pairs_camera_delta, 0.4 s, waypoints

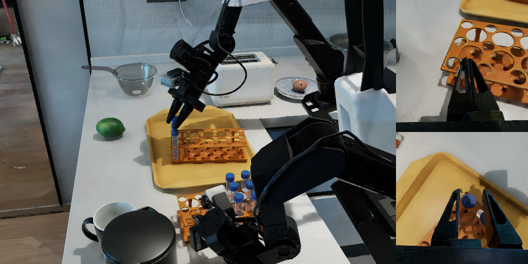R -64 -27 1062, -49 87 0, -68 -38 63, 25. L 1 185 842, -46 -17 87, 88 -21 42, 0. Camera 658, 0 -86 -51

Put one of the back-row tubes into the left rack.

R: position x=+2 y=+20 z=+13 rotation rx=-0.6 ry=+0.7 rz=-0.2 grip=-1 | L: position x=+7 y=+14 z=+5 rotation rx=-0.6 ry=+1.1 rz=-2.8
